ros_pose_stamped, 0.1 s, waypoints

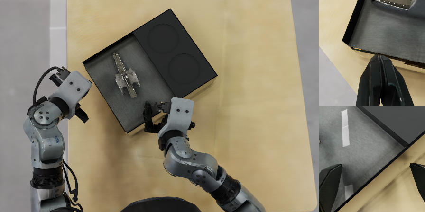R 296 -21 57, 77 10 -63, -18 -92 -36, 78. L 365 154 79, 59 -48 -66, -73 -66 -18, 0. Camera 149 5 859, 19 -2 -98, -10 -99 0
right_pose: {position: {x: 0.2957, y: -0.0209, z: 0.0573}, orientation: {x: -0.887, y: 0.160, z: -0.413, w: 0.129}}
right_gripper: {position: 0.0783}
left_pose: {position: {x: 0.3652, y: 0.1544, z: 0.0793}, orientation: {x: 0.815, y: -0.404, z: 0.404, w: 0.091}}
left_gripper: {position: 0.0000}

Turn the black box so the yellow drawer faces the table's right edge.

right_pose: {position: {x: 0.2915, y: -0.0225, z: 0.0513}, orientation: {x: -0.894, y: 0.160, z: -0.399, w: 0.124}}
right_gripper: {position: 0.0757}
left_pose: {position: {x: 0.3712, y: 0.1639, z: 0.0843}, orientation: {x: 0.834, y: -0.389, z: 0.383, w: 0.082}}
